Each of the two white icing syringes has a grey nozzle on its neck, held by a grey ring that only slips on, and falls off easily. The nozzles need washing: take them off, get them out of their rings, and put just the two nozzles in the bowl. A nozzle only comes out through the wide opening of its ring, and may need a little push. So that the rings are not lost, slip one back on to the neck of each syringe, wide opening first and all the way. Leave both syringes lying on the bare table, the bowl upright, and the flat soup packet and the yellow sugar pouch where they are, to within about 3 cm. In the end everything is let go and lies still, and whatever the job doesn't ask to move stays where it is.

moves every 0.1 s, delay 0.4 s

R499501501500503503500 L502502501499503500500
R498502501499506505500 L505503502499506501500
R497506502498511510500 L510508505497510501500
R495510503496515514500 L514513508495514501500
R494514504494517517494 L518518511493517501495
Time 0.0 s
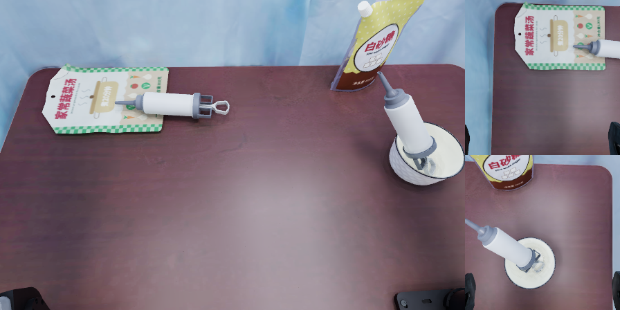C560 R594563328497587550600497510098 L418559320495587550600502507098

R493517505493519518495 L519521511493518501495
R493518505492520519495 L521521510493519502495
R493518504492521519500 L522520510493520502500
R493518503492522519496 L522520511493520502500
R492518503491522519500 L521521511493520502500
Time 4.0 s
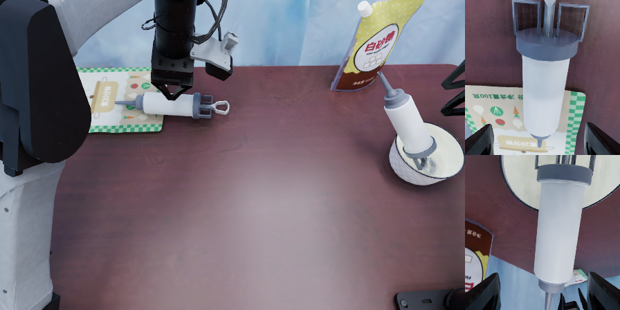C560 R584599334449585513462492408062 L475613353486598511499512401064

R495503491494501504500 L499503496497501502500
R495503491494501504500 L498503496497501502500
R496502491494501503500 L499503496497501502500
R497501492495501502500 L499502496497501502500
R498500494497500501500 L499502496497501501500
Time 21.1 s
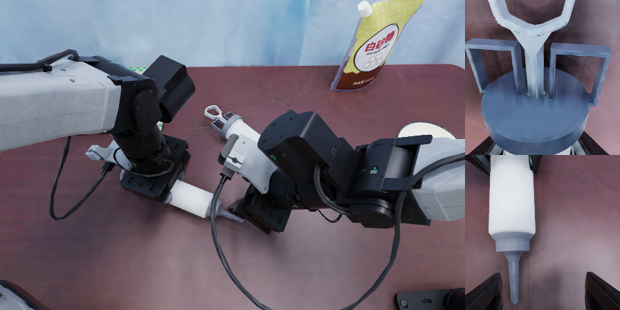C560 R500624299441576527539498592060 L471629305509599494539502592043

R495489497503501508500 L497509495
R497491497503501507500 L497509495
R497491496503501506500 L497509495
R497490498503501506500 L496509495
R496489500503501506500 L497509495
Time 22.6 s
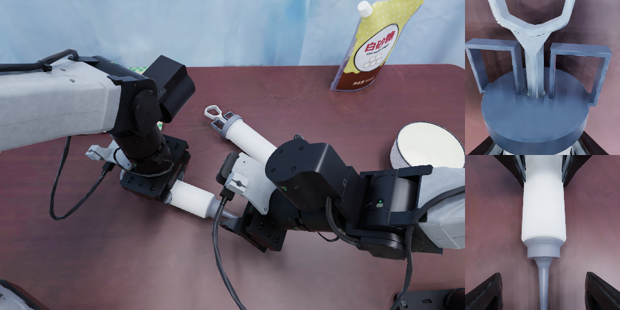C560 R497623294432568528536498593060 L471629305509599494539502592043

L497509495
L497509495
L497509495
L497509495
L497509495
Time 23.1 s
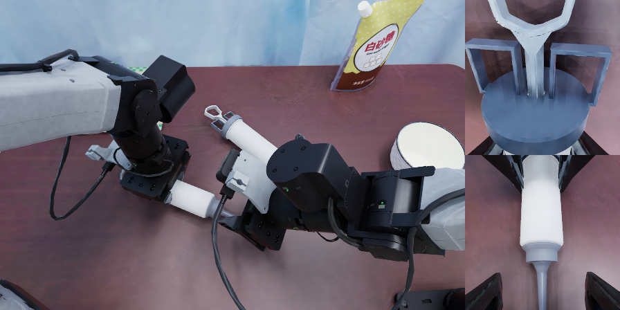C560 R497622294432568529537497593060 L471629305509599494539502592043

L497509495
L497509495
R499501500500500501500 L497509495
R497501501500500502500 L496509495
R495506501 L497509495
R493510501 L497509495
R491515502500499501495 L497509495
R489517504500499500495 L497509495
R487514505 L497509495
R485511506 L497509495
R486506506500500501488 L497509495
R486503506500500501488 L497509495
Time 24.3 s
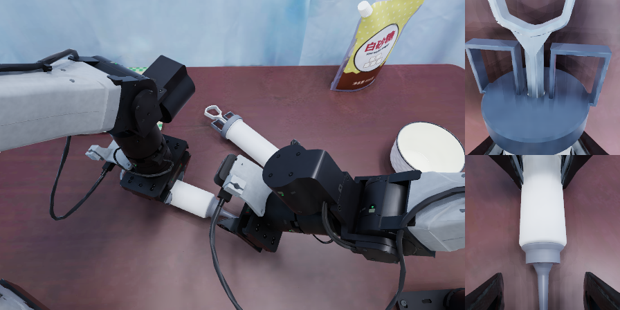C560 R495627295432568529537497593055 L471629305509599494539502592043

R487498505501500502484 L497509495
R490496504501500502490 L497509495
R492496503501500502494 L497509495
R492495503 L497509495
R492495503 L497509495
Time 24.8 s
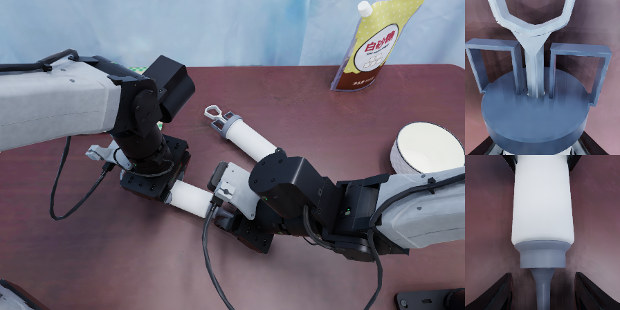C560 R494633295434570528537497593040 L471629305509599494539502592043

R492496503 L496509495
R493496503500500502492 L497509495
R496498502500500501492 L497509495
R498499501500500501494 L497509495
R498499501500500501495 L497509495
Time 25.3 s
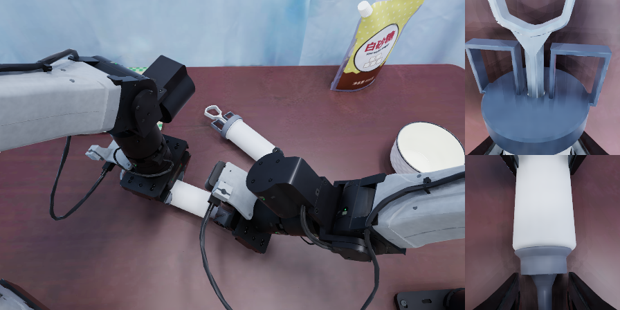C560 R493632296434569528537497593034 L471629305509599494539502592043

R498499501500500501495 L497509495
R498499501500500501490 L497509495
R498499501 L497509495
R498499501 L497509495
R498499501 L497509495
R499499501 L497509495
R499498501 L497509495
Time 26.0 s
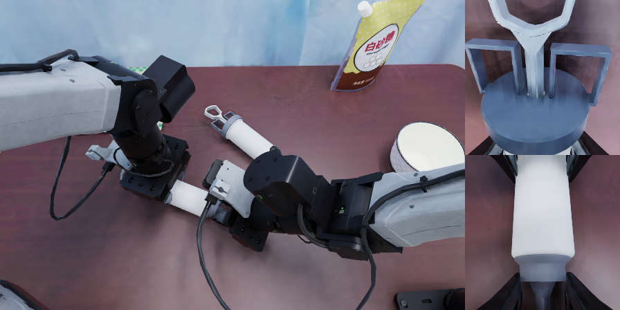C560 R492632296434569529537497593031 L471629305509599495539502592043

R499498501 L497509495
R499498501 L497509495
R499497501501500502490 L497509495
R503498499 L497509495
R507499497 L497509495
R514500494500500501490 L497509495
R522500491 L497509495
R532501486497500494490 L497509495
R537502484495500490490 L497509495
R533503485495500489490 L497509495
R524492489497500495490 L497509495
R516482493500500500490 L497509495
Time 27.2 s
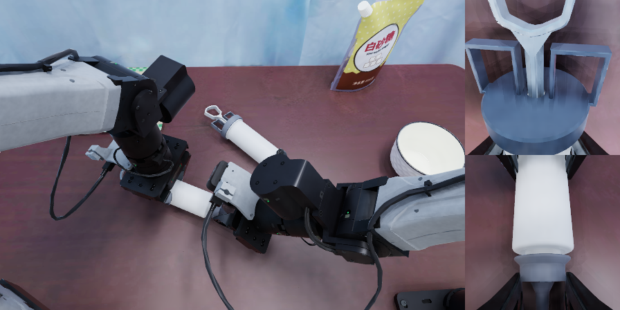C560 R495632295432568529537497593031 L471629305509599495539502592043

R513486494 L497509495
R513495494 L497509495
R515508494498500495490 L497509495
R515511494497500494490 L497509495
R515511494497500494490 L497509495
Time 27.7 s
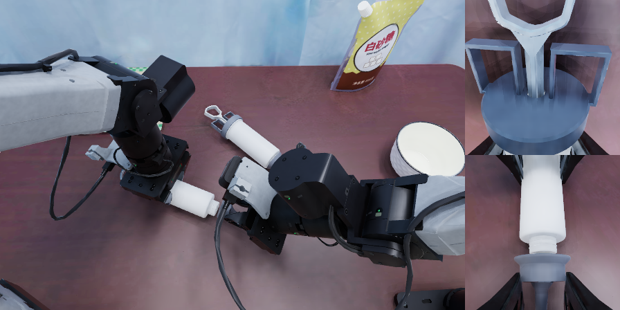C560 R497622294430564530537497593031 L471629305509599495539502592043

R515511494497500494490 L497509495
R513509494498500495490 L497509495
R510506495499500496490 L497509495
R505504497 L496509495
R503502500 L497509495
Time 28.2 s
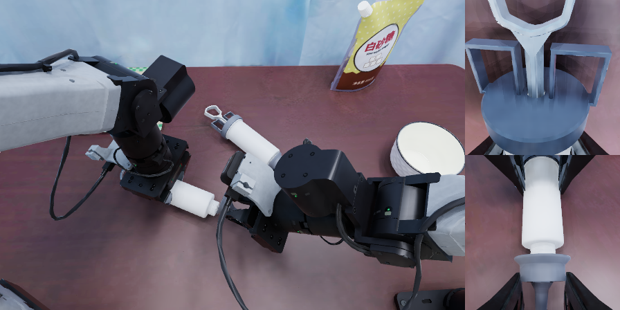C560 R498622293431566530537497593031 L471629305509599495539502592043

L497509495
L497509495
L497509495
R499498501 L497509495
R499498501 L497509495
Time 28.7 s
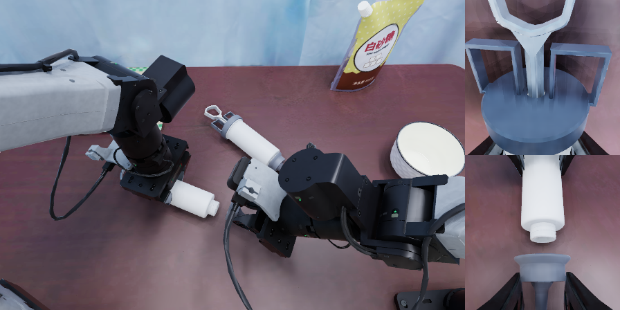C560 R501624292433569529537497593031 L471629305509599495539502592043

R499498500 L497509495
L497509495
L497509495
L497509495
L497509495
R510503500498502497490 L497509495
R521507500497503493490 L496510495
R534504503496506492490 L497509495
R544502506496509491490 L497509495
R546500507496510492490 L497509495
R547499506495510492490 L497509495
R548500506495510492490 L497509495
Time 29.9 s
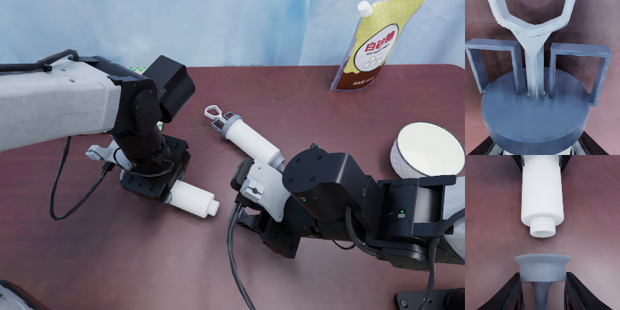C560 R504623292435570529538497592031 L471629305509599495539502592043

R549500506495510492490 L496509495
R549500505494510493490 L497509495
R549500504494509493490 L497509495
R546502503494508493490 L497509495
R545502502494506494490 L497509495
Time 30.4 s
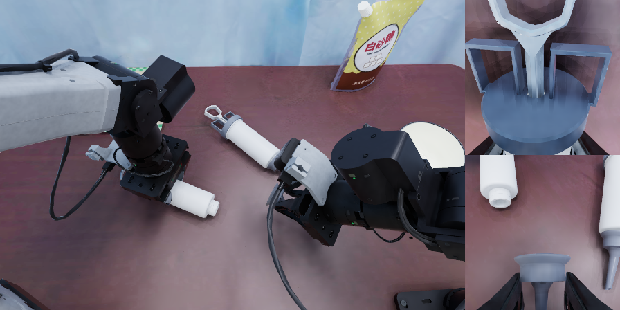C560 R521618297442573537552497586031 L471629305509599495539502592043

R545502502494506494490 L497509495
R542501502494505495490 L497509495
R540500502494505496490 L497509495
R539498503494505497490 L497509495
R537495505496505498490 L497509495
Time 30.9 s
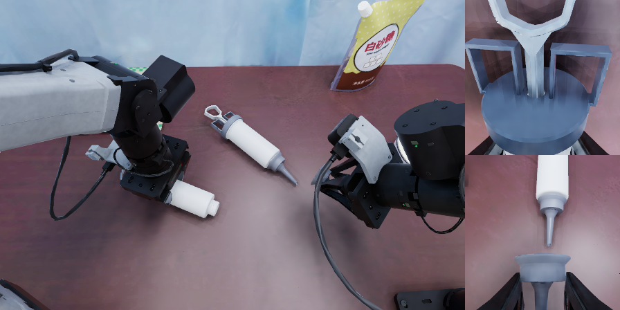C560 R539614304451575545566497575031 L471629305509599495539502592043

R536492507497504499490 L497509495
R534491508497504499490 L497509495
R535491509497505499490 L497509495
R520493505 L497509495
R521495505498501500490 L497509495
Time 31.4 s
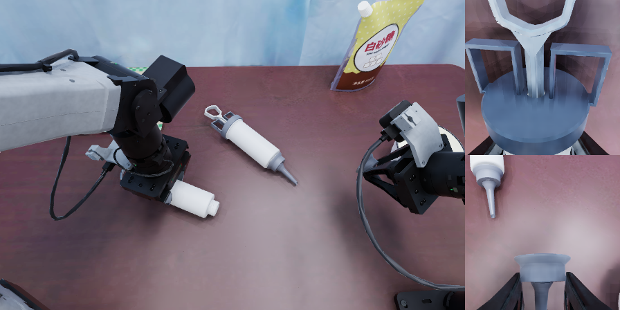C560 R558613308462578549577497564031 L471629305509599495539502592043

R525497506497502500490 L497509495
R532496510497506500490 L497509495
R525495509498504500490 L497509495
R519495507498502501490 L497509495
R515497505498501501490 L497509495
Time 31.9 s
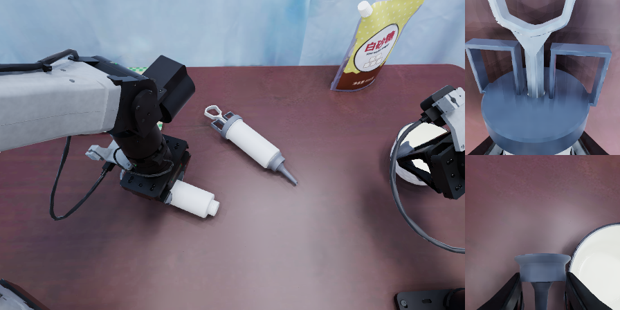C560 R572611313470580553584496554031 L471629305509599495539502592043

R514496505499501502490 L497509495
R511496505499501502490 L497509495
R508496504 L497509495
R506496504499500502490 L497509495
R505496504 L497509495
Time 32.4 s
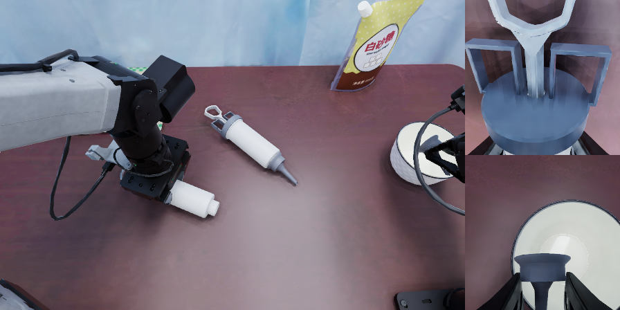C560 R583612316477582553589496545031 L471629305509599495539502592043

R505496504499500502490 L497509495
R505496504499501502490 L497509495
R504496503 L497509495
R502496503 L497509495
R500496502 L497509495
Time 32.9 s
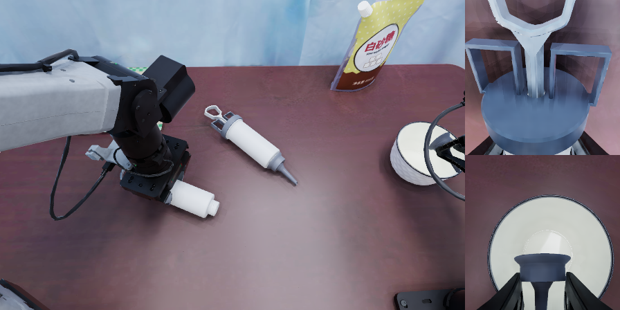C560 R588612317480582553591496541031 L471629305509599495539502592043

R498496502499498503490 L497509495
R497496502499498503490 L497509495
R497497502499498503490 L497509495
R497497501499498503490 L497509495
R497497501 L497509495
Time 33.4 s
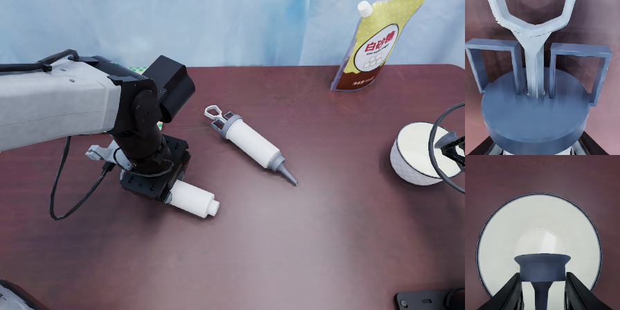C560 R590612317481583553592496540031 L471629305509599495539502592043

R498498500 L497509495
R498499500 L497509495
L497509495
L497509495
L497509495
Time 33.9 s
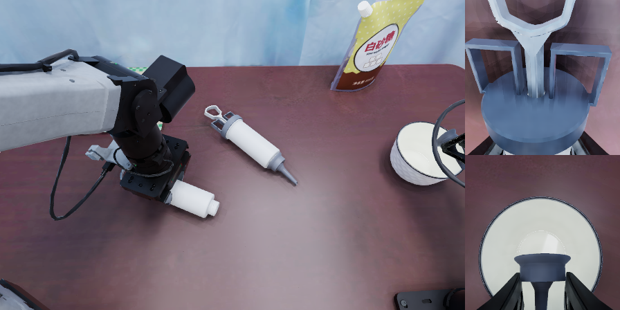C560 R589611318478582552591498541031 L471629305509599495539502592043

L497509495
R502503504503500499490 L497509495
R503506508505500498490 L497509495
R503516507505500498490 L497509495
R503527504 L497509495
R501530499500501500490 L497509495
R500527498499501500490 L497509495
